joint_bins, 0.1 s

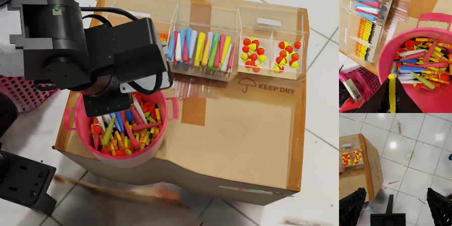R joints -14 78 99 -85 -5 -12, 273 -362 298, 45 -2 -89, -3 -100 1, 94. L joints -60 76 59 -62 -19 3, 173 120 124, 37 1 -93, -82 -47 -33, 11. Camera -92 -57 720, 38 12 -92, 30 -95 0

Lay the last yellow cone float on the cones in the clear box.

128 128 128 128 128 128 255 131 138 137 130 128 118 21
